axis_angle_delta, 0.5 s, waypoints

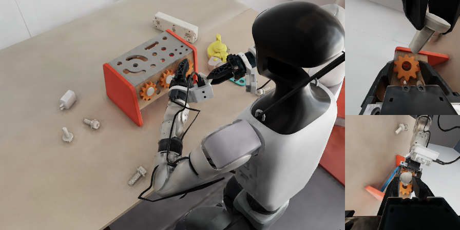R 265 -39 122, 23 92 -30, -15 34 93, 25. L 337 -8 123, 68 -74 4, -15 -19 -97, 54. Camera -220 415 780, 52 -35 -78, -55 -83 0

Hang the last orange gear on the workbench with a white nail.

right position: 1.4 1.2 0.4; rotation: 0.66 0.37 -0.65 11.5; gripper: 0.9
left position: 0.3 -0.6 0.1; rotation: -0.38 -0.28 -0.88 1.2; gripper: 4.0
